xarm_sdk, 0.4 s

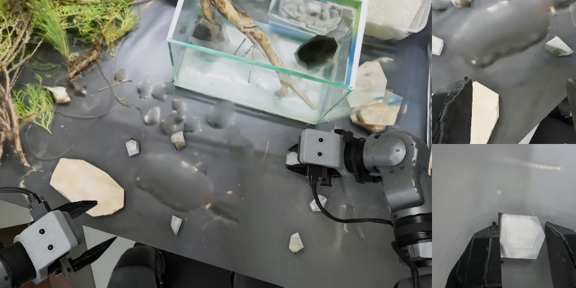R 254 -160 11, 7 64 -76, 99 -11 1, 23. L 152 130 99, 42 -70 -57, -85 -52 2, 49. Camera 149 7 713, 18 -6 -98, 0 -100 6
right.set_servo_cartesian([254.4, -160.2, 11.0, 179.6, -40.4, 84.1])
right.set_gripper_position(250)
left.set_servo_cartesian([151.5, 130.0, 99.1, 178.2, -55.0, -57.0])
left.set_gripper_position(525)

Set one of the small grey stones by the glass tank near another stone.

right.set_servo_cartesian([252.6, -159.3, 15.0, 180.2, -40.4, 83.7])
right.set_gripper_position(0)
left.set_servo_cartesian([165.8, 126.6, 91.6, 178.4, -53.4, -55.5])
left.set_gripper_position(515)
